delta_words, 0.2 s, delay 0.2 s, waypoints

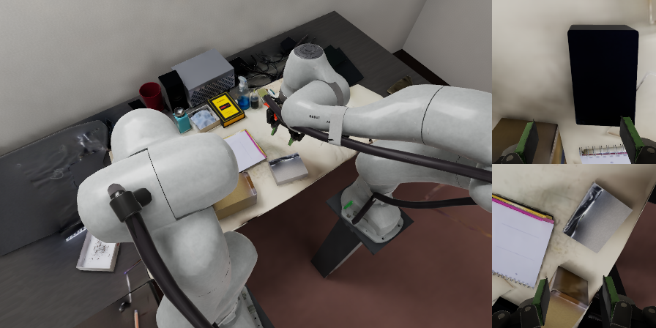R 119 834 612, -7 100 1, 81 7 -58, 60. L -244 976 502, 11 99 -3, -36 7 93, 88. Camera 1056, 0 85 52, 100 0 0

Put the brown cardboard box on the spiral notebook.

R left 60 down 60 near 60 tipnear 14 cw 26 tipleft 2 close 1 L right 55 up 45 near 55 tipnear 1 cw 6 tipright 7 close 28
